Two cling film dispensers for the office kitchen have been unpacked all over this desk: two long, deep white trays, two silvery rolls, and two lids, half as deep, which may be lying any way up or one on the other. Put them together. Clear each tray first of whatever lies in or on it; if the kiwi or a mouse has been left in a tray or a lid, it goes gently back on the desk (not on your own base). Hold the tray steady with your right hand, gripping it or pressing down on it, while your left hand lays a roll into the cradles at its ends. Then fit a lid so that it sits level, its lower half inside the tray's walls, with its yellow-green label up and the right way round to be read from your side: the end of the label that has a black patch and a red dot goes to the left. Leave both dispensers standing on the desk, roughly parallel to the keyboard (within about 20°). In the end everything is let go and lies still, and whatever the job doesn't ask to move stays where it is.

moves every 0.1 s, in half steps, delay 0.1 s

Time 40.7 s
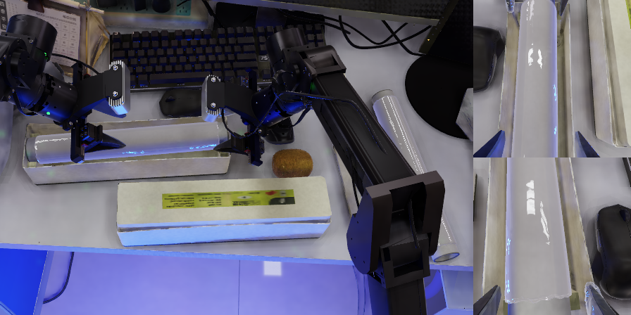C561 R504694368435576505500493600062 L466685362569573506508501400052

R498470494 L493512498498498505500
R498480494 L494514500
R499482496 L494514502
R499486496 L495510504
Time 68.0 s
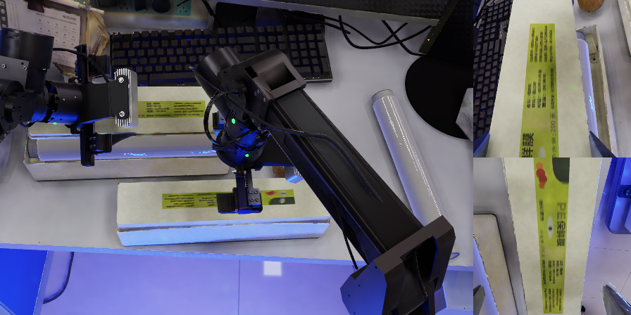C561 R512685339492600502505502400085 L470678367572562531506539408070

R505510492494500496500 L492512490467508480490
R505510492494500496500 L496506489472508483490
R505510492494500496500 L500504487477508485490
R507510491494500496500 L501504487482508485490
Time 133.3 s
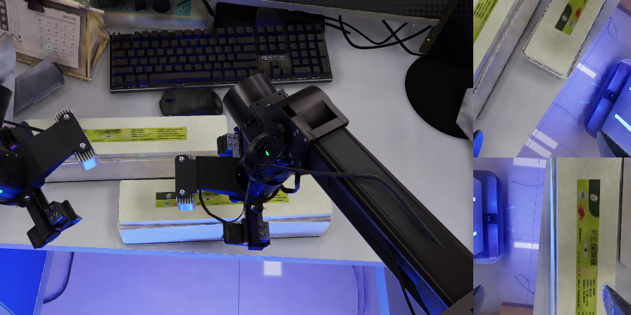C561 R506678323468595500494498600085 L452668325540589523552499415085

R506480470
R505486474
R505488479
R504490482
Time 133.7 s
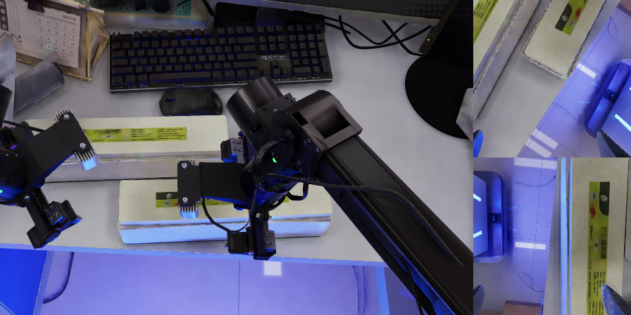C561 R507674319468595500494498600085 L452668325540589523552499415085

R504490482
R504490482
R504492482
R503494486
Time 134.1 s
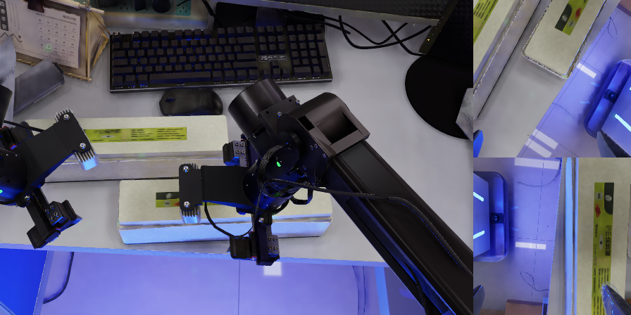C561 R508671316468595500494498600085 L452668325540589523552499415085

R501498491
R500500494
R500500496
R500500496
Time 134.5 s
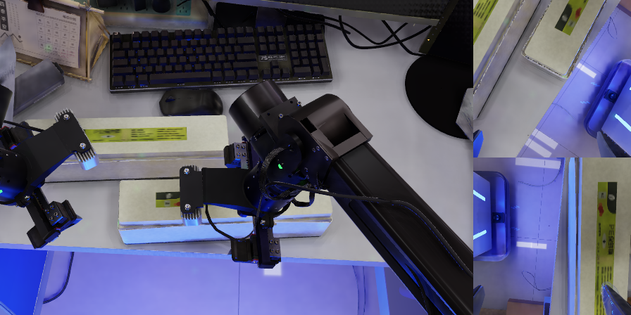C561 R508671316468595500494499600085 L452668325540589523552499415085

R500500496
R500500496
R500500496
hold
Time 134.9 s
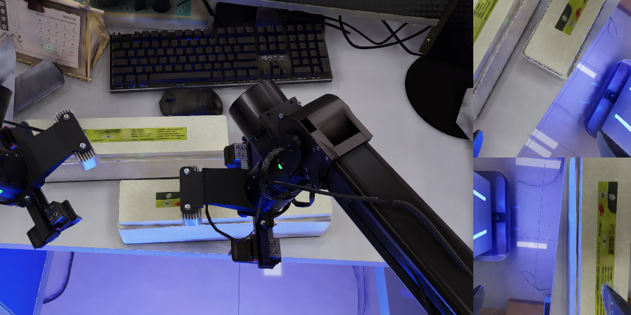C561 R508671315468595499494499600085 L452668325540589523552499415085

hold
hold
hold
hold
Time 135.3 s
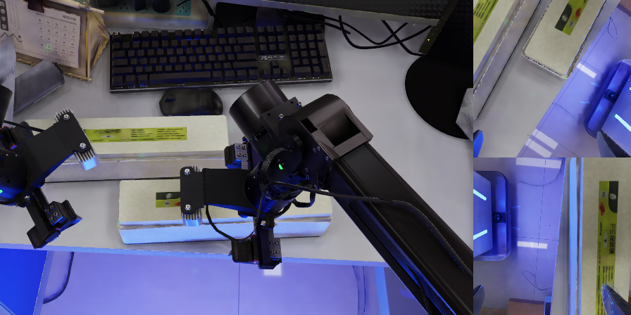C561 R508671315468595499494499600085 L452668325540589523552499415085

hold
hold
hold
hold
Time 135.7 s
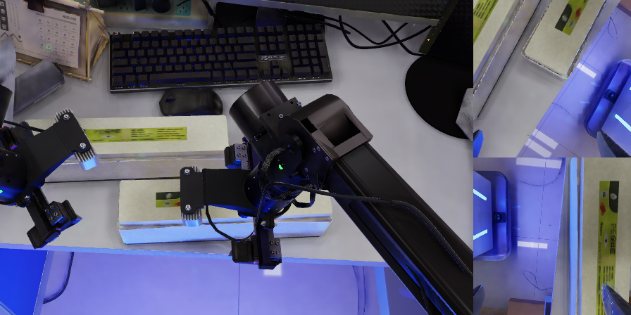C561 R508671315468595499494499600085 L452668325540589523552499415085

done
